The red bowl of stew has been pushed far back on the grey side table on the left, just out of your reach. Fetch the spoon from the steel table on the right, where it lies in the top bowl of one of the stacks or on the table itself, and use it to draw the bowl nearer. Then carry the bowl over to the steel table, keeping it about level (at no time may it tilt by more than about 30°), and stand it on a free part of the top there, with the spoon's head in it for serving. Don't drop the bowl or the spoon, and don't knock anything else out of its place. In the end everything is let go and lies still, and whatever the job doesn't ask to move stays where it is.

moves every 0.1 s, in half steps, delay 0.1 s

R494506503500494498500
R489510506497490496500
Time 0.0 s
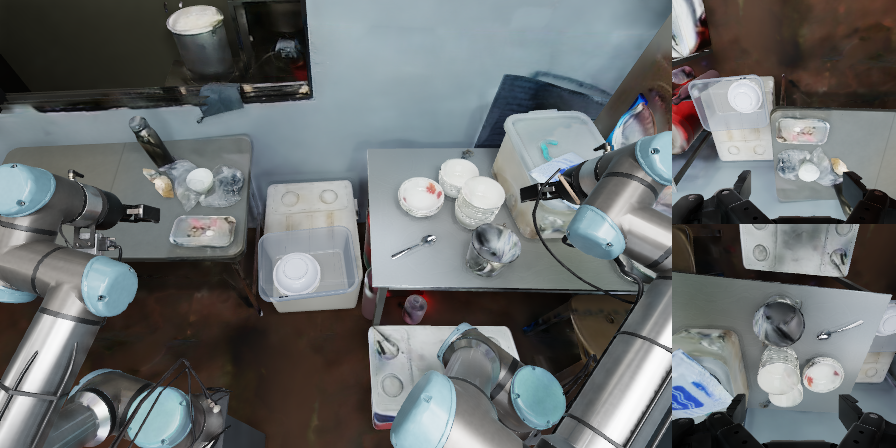C556 R614665378496588548400500493087 L388668366499589546400501498088

R474526515497474492500
R463540521494460489500
R443562532491440483491
R428578541488422480491
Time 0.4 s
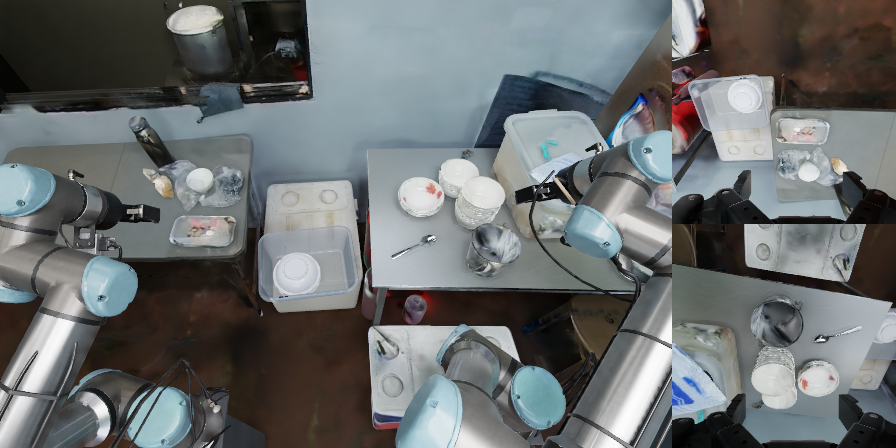C556 R612668379495589546401503483087 L388668366499589546400501498088

R415592547486410476486
R406600553483400475486
R402604554483396473489
R398608557483392473489
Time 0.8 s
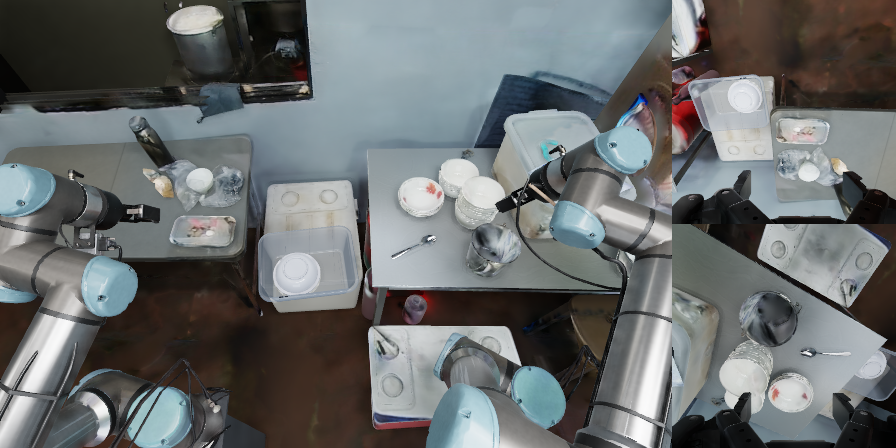C556 R601680385487592536417510445073 L388668366499589546400501498088

R398608557483392471489
R398610557483392471489
R398608557485392470489
R398606557485392472490
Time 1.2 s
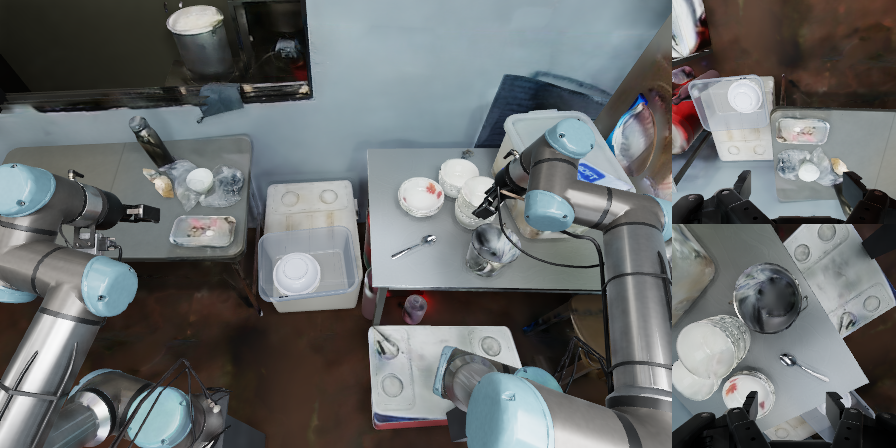C556 R590691391485596524446513417065 L388668366499589546400501498088

R398606557485390472489
R398606557483390473490
R400608556483394473490
R404610555485396472490
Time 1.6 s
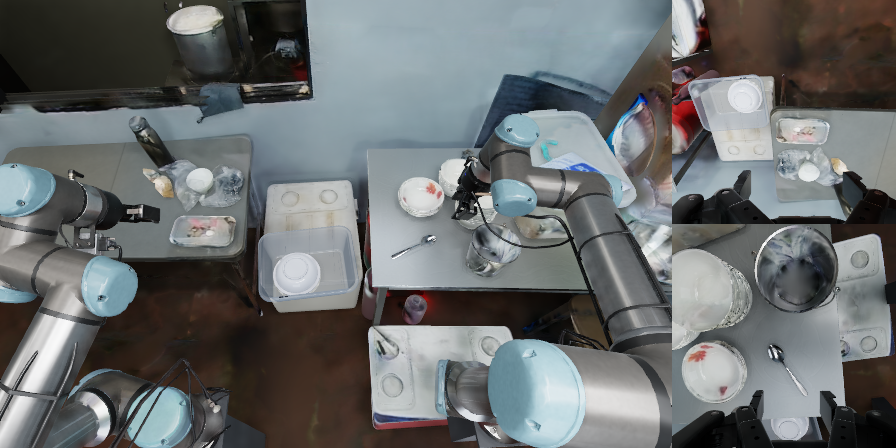C556 R578704398488599512490510401054 L388668366499589546400501498088

R415620549486410476492
R426626543488422480493
R445638532491442485500
R461646523494458489500
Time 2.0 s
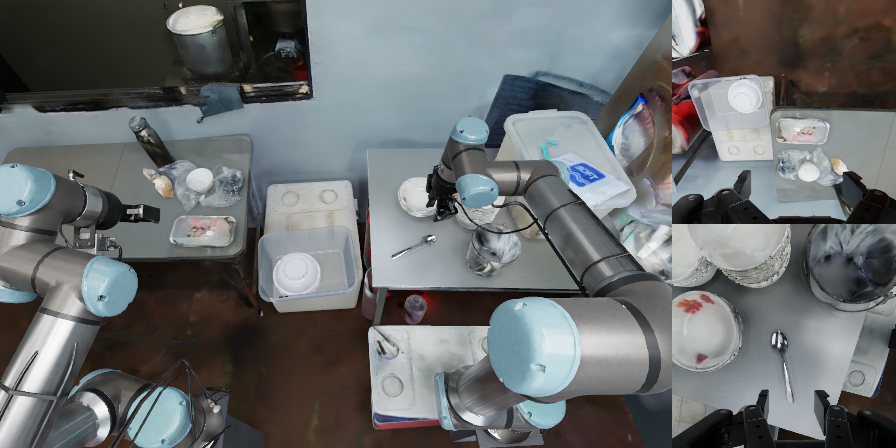C556 R568718404496600502529503404045 L388668366499589546400501498088

R476640512497474492500
R487632504497486496500
R492604501500492498500
R496580501
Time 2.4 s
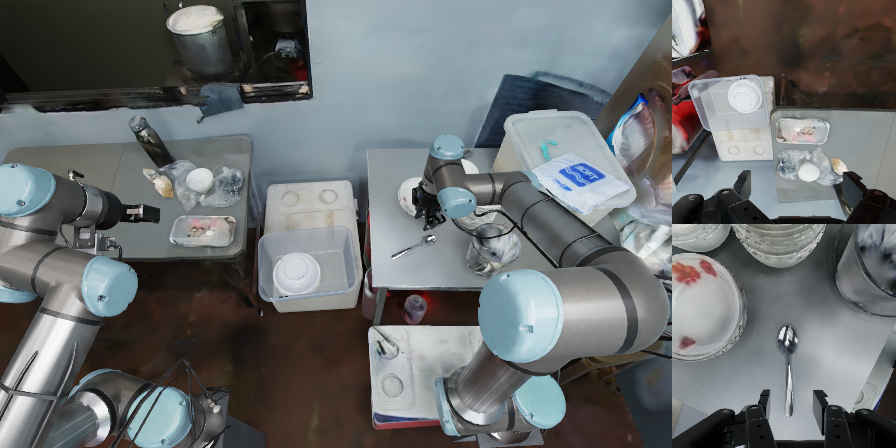C556 R564735406499600500542500409044 L388668366499589546400501498088

R498552498
R500532498
R500518498
R500508500
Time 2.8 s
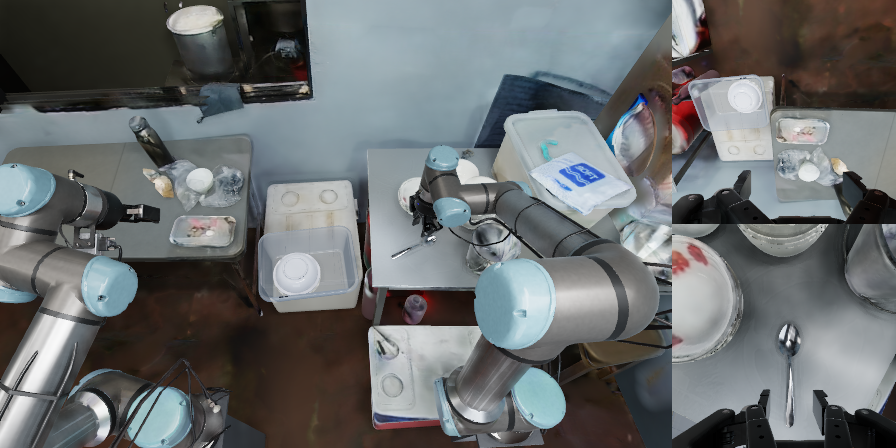C556 R564742406500600500543500410044 L388668366499589546400501498088

R500504500
hold
hold
hold
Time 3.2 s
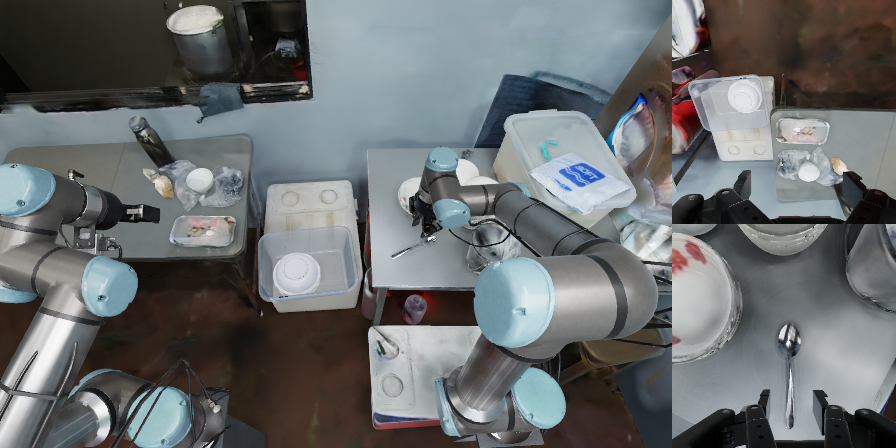C556 R564743406500600500543500410044 L388668366499589546400501498088

hold
R500510500
R502520500
R504546499500498500488
R506570499500498500488
R508588499500496500482
R508600499500498500482
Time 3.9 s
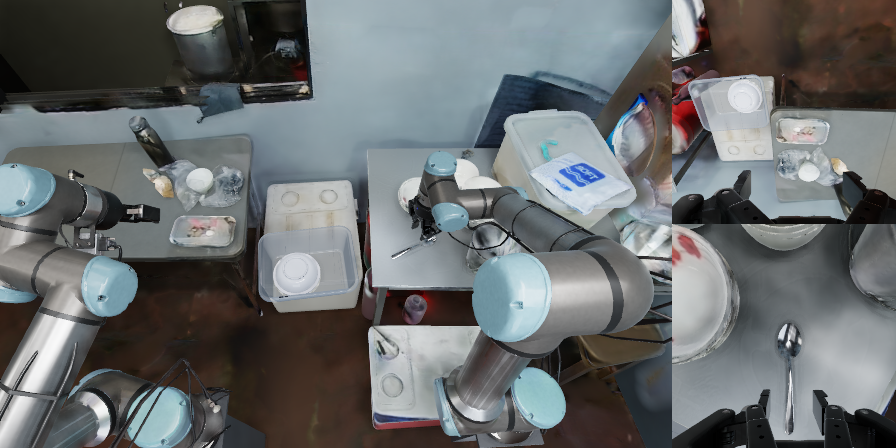C556 R564748406500600500544500410038 L388668366499589546400501498088

R506596499500498500490
R504592499500498500491
R504576499500500500494
R502564500500500500495
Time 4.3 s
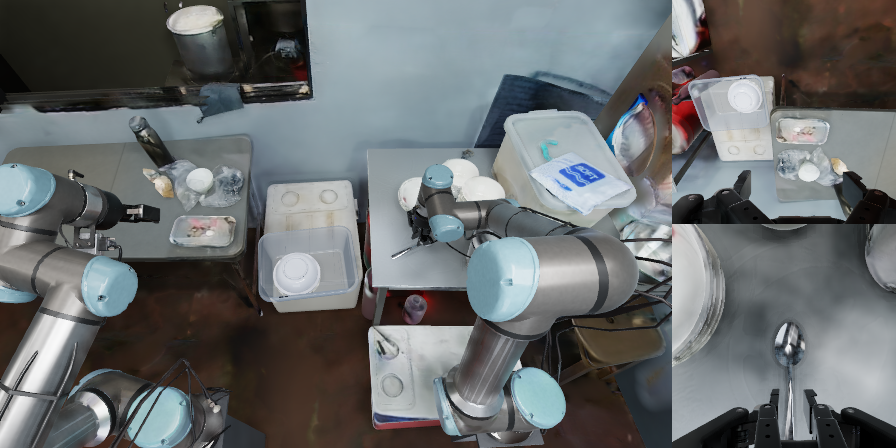C556 R565760406500600500545500411025 L388668366499589546400501498088

R502546500
R502532500
R502520500500500500479
R502512500500500500479
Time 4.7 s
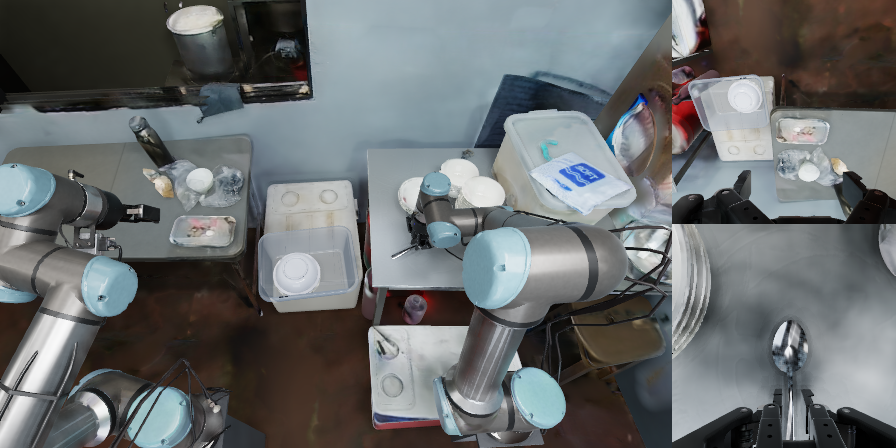C556 R565766406500600500545500411020 L388668366499589546400501498088

R500508500500500500479
R500504500
R500502500500500500494
R500502500500500500495
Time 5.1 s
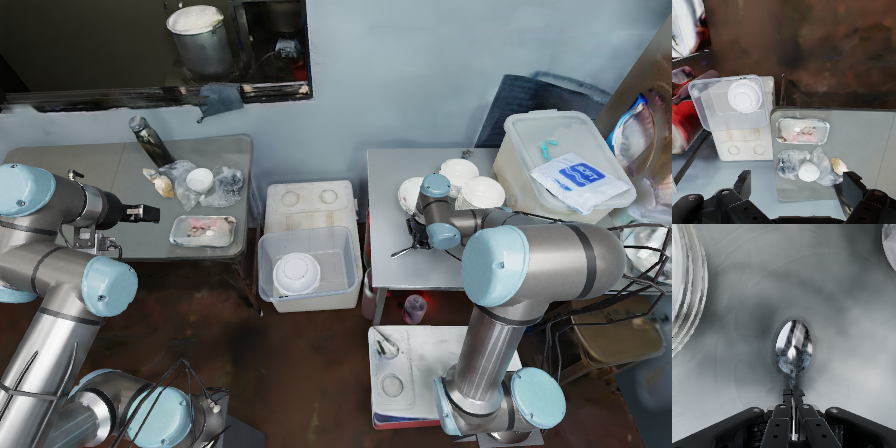C556 R565767406500600500545500411004 L388668366499589546400501498088

R500502500500500500495
R502494500498500500495 L507502503499500496500
R502486498 L514504508499498494500
R502464498 L532512519498496486495
R500442500 L548518530496494478495
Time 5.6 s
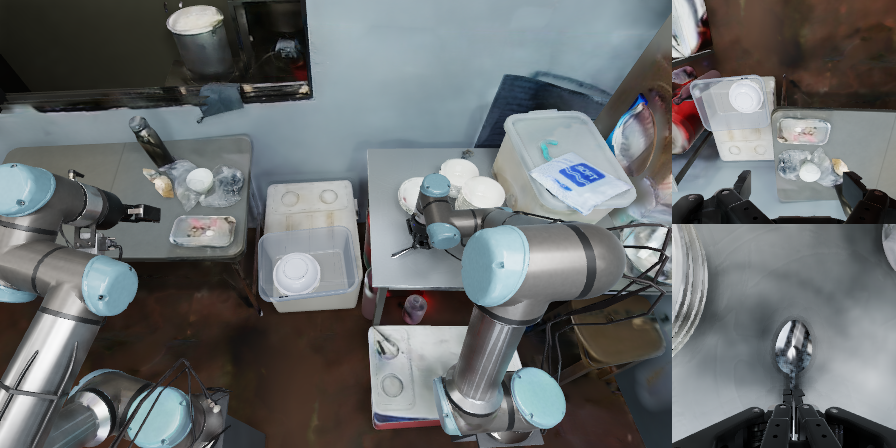C556 R565767406500600499545500411004 L389668367501589546400502498088

R498408502 L573528544494490467488
R498386502 L593536557492488457488
R487372504500500502496 L609540566491486449486
R473364507499500506496 L620544572490484445487
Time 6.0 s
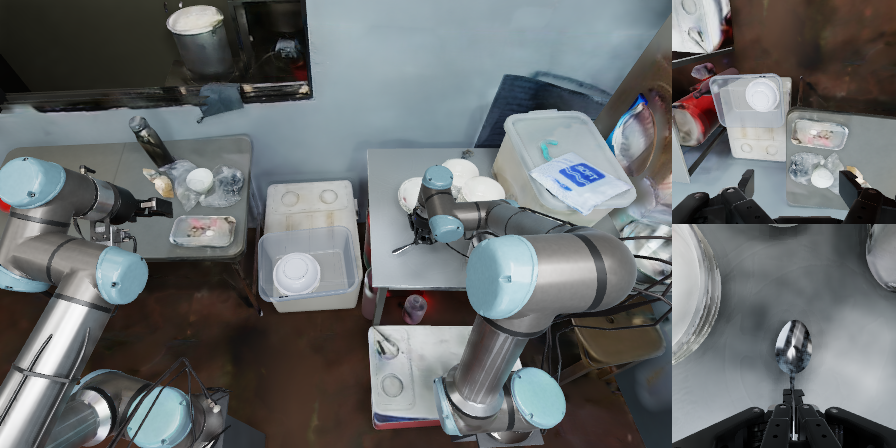C556 R565758406500600499545499411004 L397671371510589545401514494079

R441372512494498513495 L627546575490484443487
R412382518489498520495 L629548577490484441487
R372400525483496531496 L632548578488484441487
R341414530478496538495 L632548578487484439487
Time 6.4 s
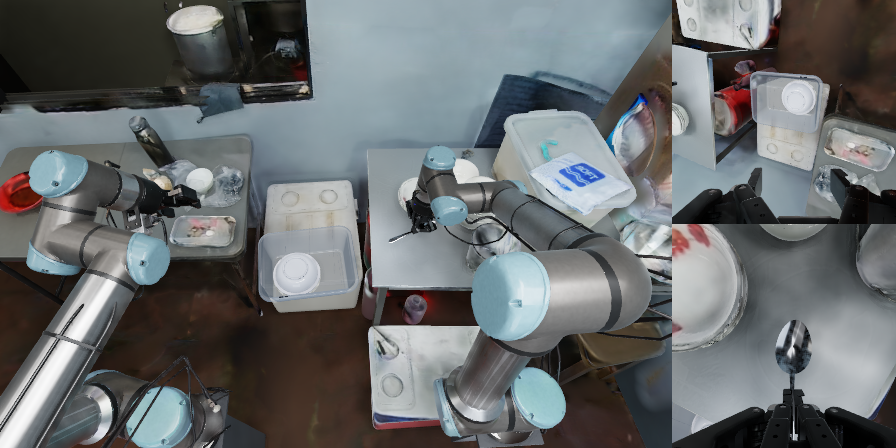C556 R559743407495600497546499411004 L412676380528586543408536487066

R317428532475496545495 L632548578487484439486
R301436535474494547496 L632546578489484439487
R293440536472494550496 L631546576490484441486
R287442537472494550495 L631546576490484441487
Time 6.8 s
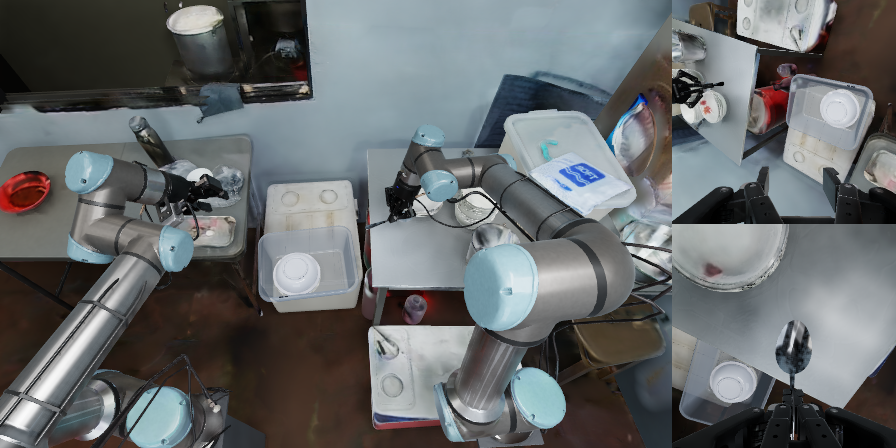C556 R538734411478597487548499412004 L428682390546579541421558478053

R285442538471494552496 L627550573490486445488
R285442538471494552496 L624552572491488449489
R290444539470494550496 L615554567491490459493
R294444538472494550496 L606558561492492467494
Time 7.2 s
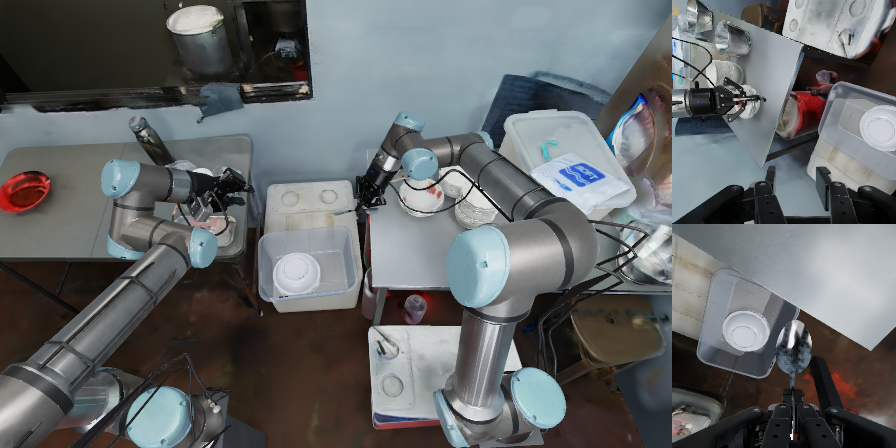C556 R513727416459588475550499413004 L443688400561568542438573471040

R313450535475496545496 L590554551494494479500
R333454529479496540495 L575552544498496486500
R370464523483496531496 L556542531499498492500
R403472517488498522496 L541534523
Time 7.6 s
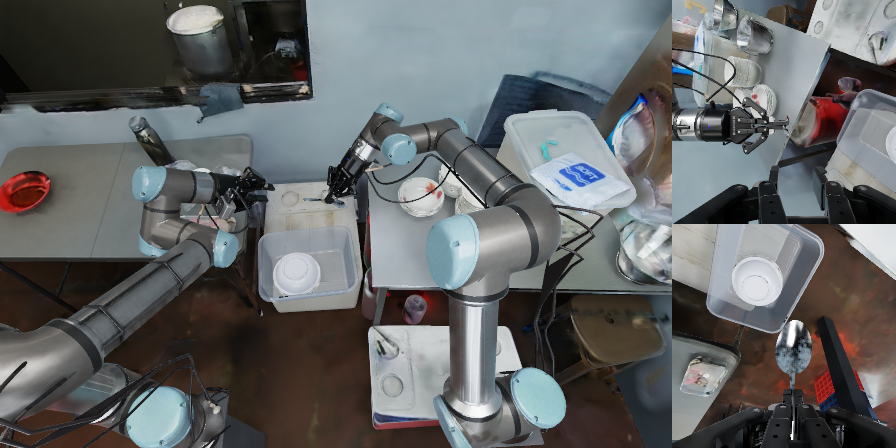C556 R490722420444575465552500415004 L454694406567562542447579468036

R437480511492498514496 L525522514
R463488507495500509496 L516514509
R480492503 L509508505
R490494502 L505504503
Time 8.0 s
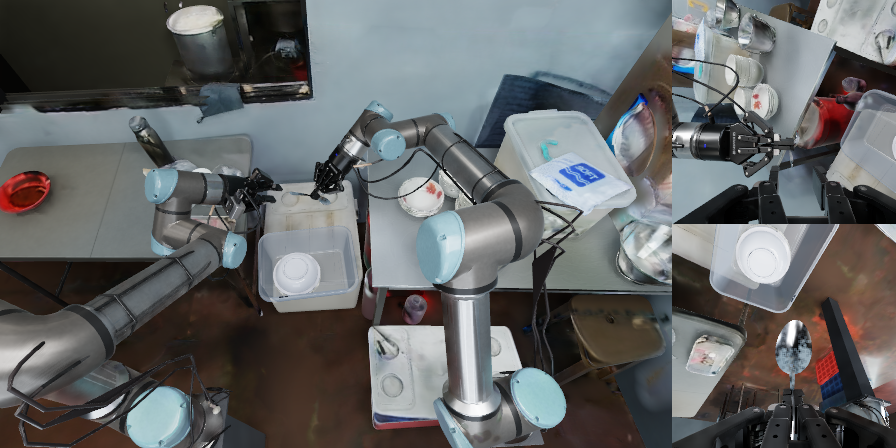C556 R481719422439569462553500415004 L458697408567561542448579468036

R496496501
R498496500
hold
hold
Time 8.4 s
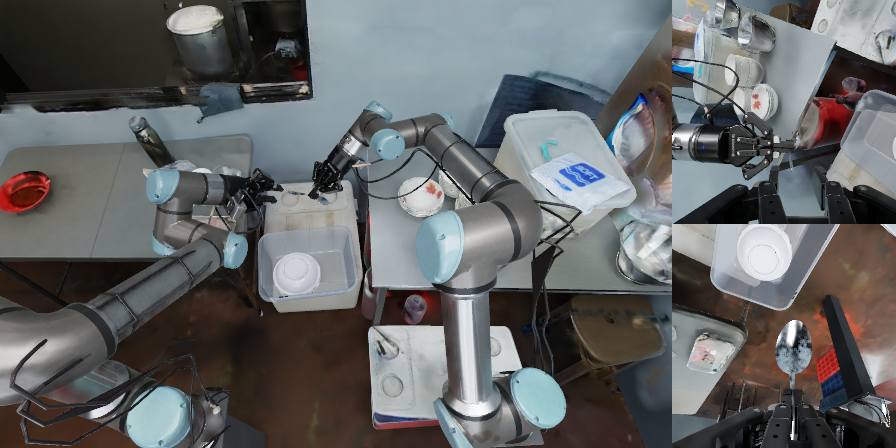C556 R480719422438568462553500415004 L459697409567561542448579468036

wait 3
L505506505502502502500
L510510510505504503500
L524524522509508506492
L536534532514512508492
L547544538512512508489
L554550541511510506490
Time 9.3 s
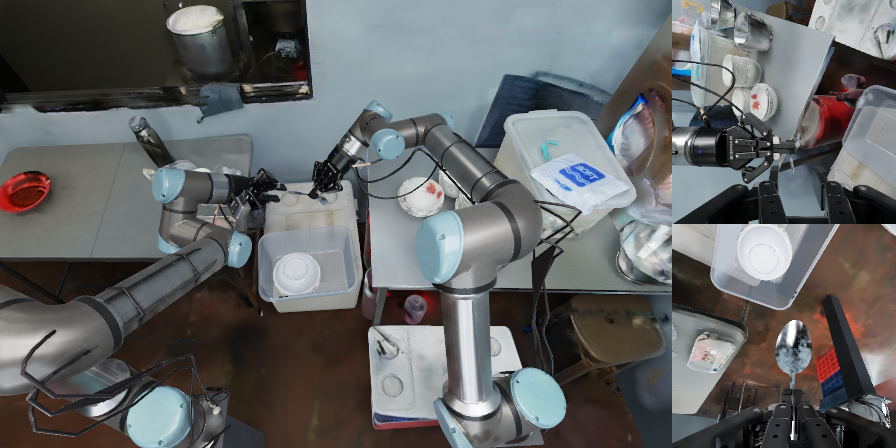C556 R480719422438568462553500415004 L461700411567561542446579472033

L551548538507506505495
L546544532505504503500
L535532524
L525524516
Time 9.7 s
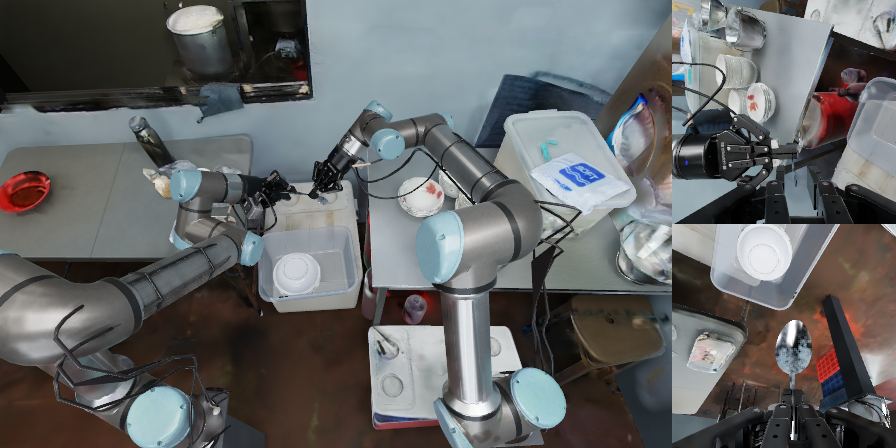C556 R480719422438568462553500415004 L467705416567561542443579476025

L516514509500500500476
L509510505500500500476
L505506503500500500476
L502504502
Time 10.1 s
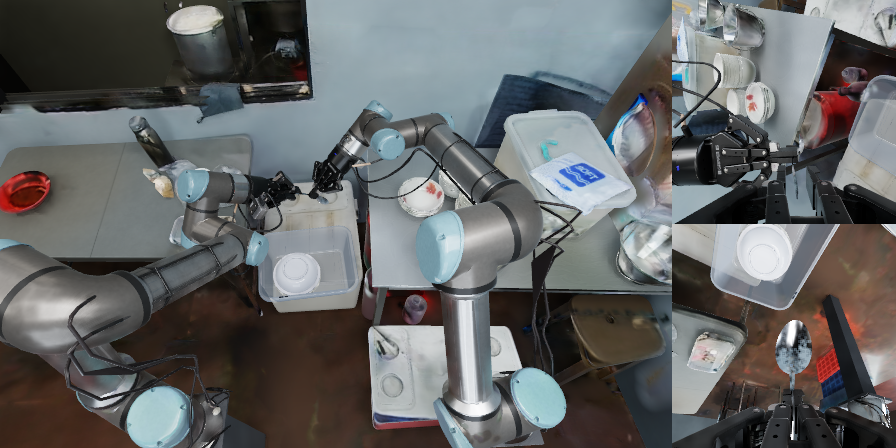C556 R480719422438568462553500415004 L470707417567561542443579477016

L502502502500500500492
hold
hold
R498500500500498500525
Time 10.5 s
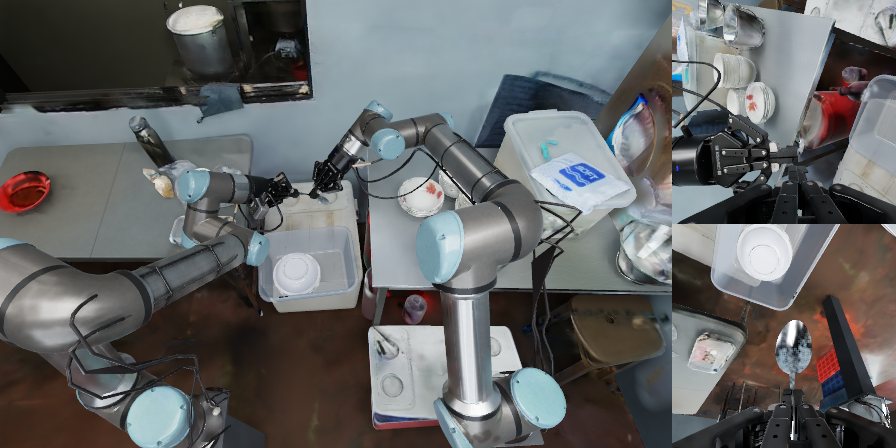C556 R480719422438568462553500415004 L470708417567561542443579477003

R498500500500498500526
R500498502500498500526
R502496502498500500525
R514486510498500500512 L490500500
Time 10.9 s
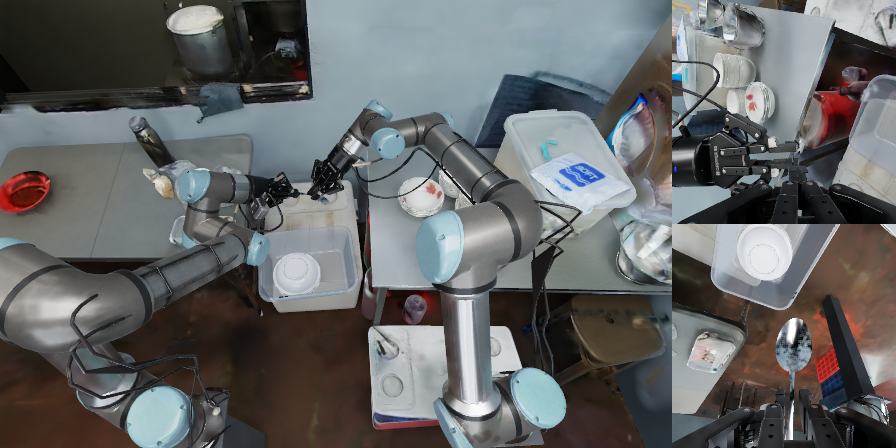C556 R480718422438568461553500415030 L470708418567561542443579477002

R525476516 L480502500500496500498
R547456526500502500500 L452504502498490498498
R564438531500504498500 L425504503498484498498
R591426523499516496500 L386506508498474498498
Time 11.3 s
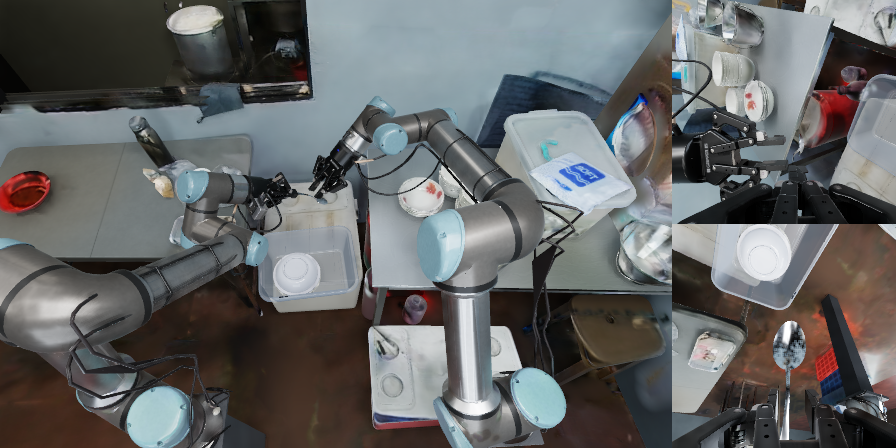C556 R484715424438568461553500415029 L467708418566561543444579475002

R612418513499528494500 L353508510497468496498
R638420488497546492509 L320510514497460496498
R658426464494562489509 L295512514495456497498
R673430445494574489514 L279512515495452497498
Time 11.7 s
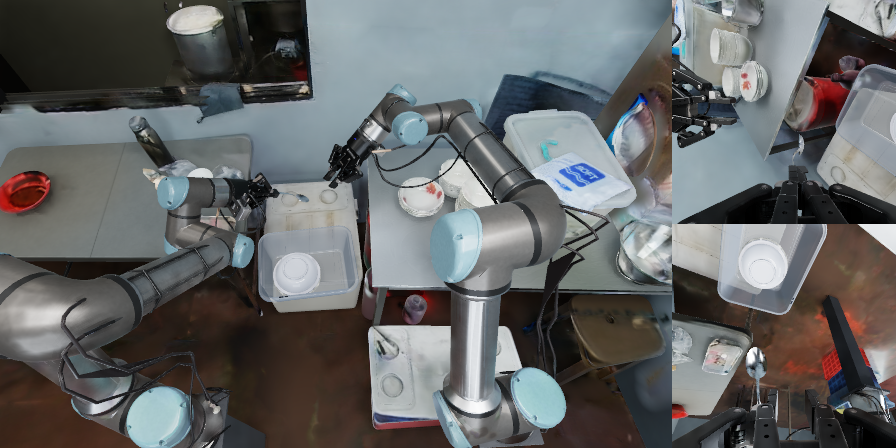C556 R495706425436569468543498410029 L452709419561561550448579468002

R681434434494582487514 L269514514495450497498
R686438425493588485511 L263514513495448497498
R689440422491590485511 L261514514495448495498
R691440420491592485511 L261514514495446495498
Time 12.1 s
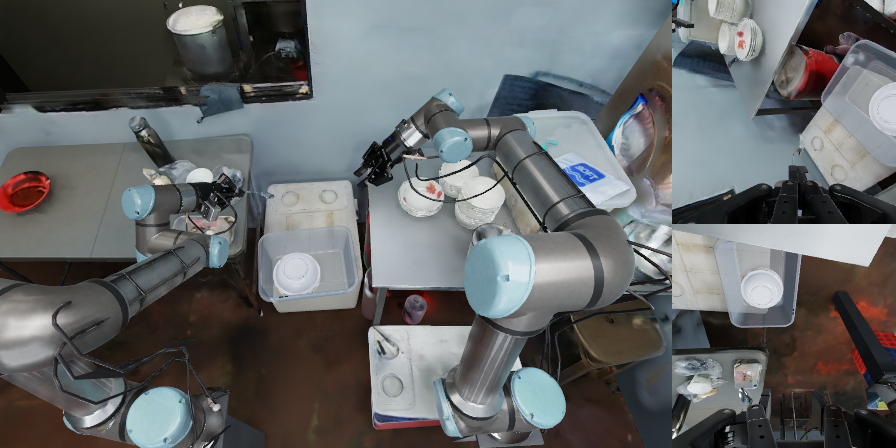C556 R517697418432572488512494401043 L424711421551561560457579456002

R691440420491592485511 L261514514495446495498
R691440420493592485512 L261518514495446497498
R691440420493592485511 L259518514495448497498
R693440419493592485512 L259516514495448497498
